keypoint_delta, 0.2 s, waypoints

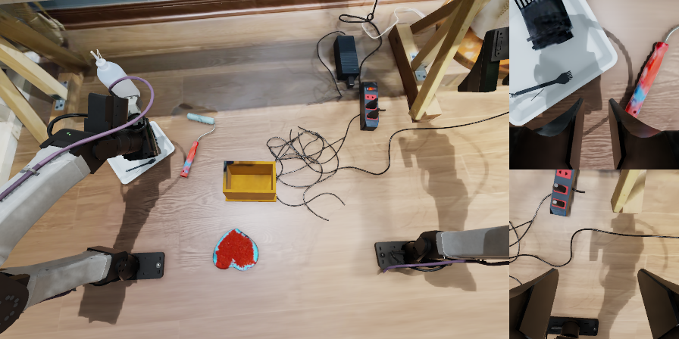R 466 402 316, -4 83 56, 99 -4 13, 86. L -303 616 258, 3 87 49, 99 -9 10, 25. Camera 708, -1 95 31, 100 2 0

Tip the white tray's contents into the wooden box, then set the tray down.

R500500500496500499504500501 L438494474501458553500480534
